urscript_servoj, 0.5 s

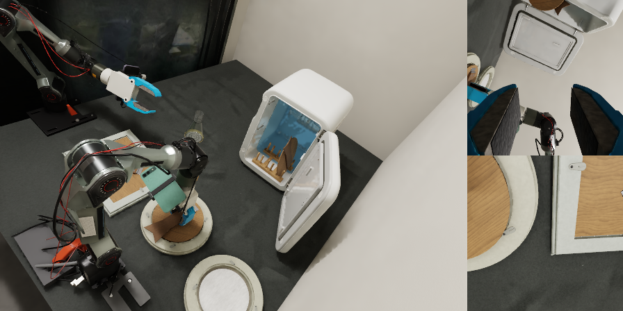R joints -5 86 -53 2 66 -45, 251 -297 41, 8 5 -100, -21 98 3, 38. L joints 52 65 -20 51 -54 -15, 277 60 228, 54 -84 -1, 36 23 90, 49. Camera -44 -707 863, 52 50 -69, 83 -50 27
servoj([-0.0822, 1.4964, -0.9266, 0.0297, 1.1576, -0.7781]) # right
rq_move(194) # right
servoj([0.9161, 1.1299, -0.3473, 0.8882, -0.9349, -0.2610]) # left
rq_move(175) # left

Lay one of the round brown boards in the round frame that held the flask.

servoj([-0.0956, 1.4767, -0.8860, 0.0268, 1.1249, -0.7925]) # right
rq_move(223) # right
rq_move(174) # left
